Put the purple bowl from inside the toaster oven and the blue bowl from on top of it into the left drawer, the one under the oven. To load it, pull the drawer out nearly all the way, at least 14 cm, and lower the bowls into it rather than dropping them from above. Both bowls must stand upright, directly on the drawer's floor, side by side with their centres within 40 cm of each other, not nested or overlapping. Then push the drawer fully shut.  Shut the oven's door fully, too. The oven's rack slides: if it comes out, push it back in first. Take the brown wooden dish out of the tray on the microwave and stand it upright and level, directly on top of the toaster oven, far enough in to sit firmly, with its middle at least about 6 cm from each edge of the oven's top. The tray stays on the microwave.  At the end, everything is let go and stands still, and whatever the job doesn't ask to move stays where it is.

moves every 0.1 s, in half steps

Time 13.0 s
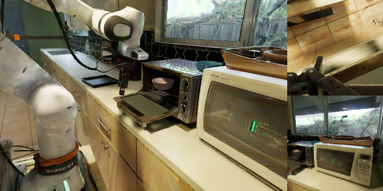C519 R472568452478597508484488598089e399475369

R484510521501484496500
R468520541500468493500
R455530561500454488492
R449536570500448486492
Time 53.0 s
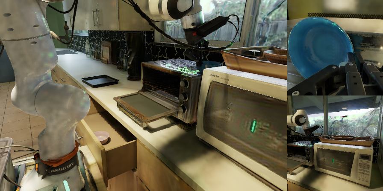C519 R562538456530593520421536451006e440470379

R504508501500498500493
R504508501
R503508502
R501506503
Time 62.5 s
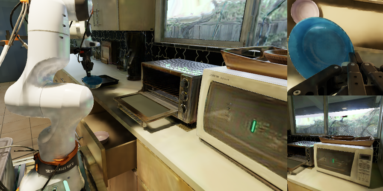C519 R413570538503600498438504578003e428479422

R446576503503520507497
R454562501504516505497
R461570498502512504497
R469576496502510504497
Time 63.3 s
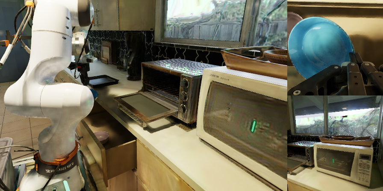C519 R406593538500600499446501584003e427483429

R491586496e506520528
R495572497
R499576497
R501578498
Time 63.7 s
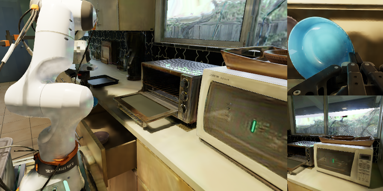C519 R405605538499600498446501584003e428486434

R501588498
R501572498
R504576501
R509578504
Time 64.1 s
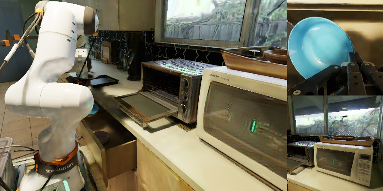C519 R405617538499600498446501584003e428491439

R514586507
R513572506
R509576504
R506580506
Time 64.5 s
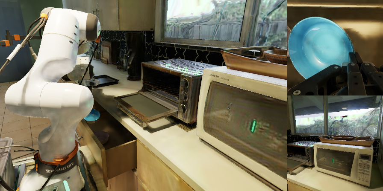C519 R406629538498600498446501584003e429496444

R503584507
R502572508
R501566510
R501556510503500495497
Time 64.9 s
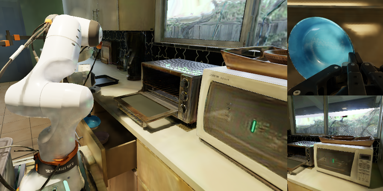C519 R406640538498600498446500584003e430501449

R501548510503500495497
R501542510503500495497
R501534510502500494497
R501528510502500494497
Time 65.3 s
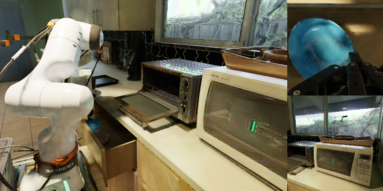C519 R407647538497600498447500585003e430505451

R501524510503500492497
R501522510504500493497
R499520509504500493497
R500520507503500495497
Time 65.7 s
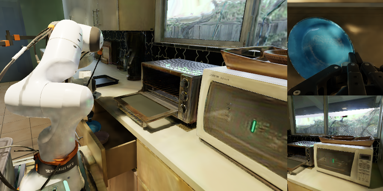C519 R406649538498600499447500585003e429507452

R501518506502498494497
R501518506502498494527
R501518506502498494527
R502516504502498494525
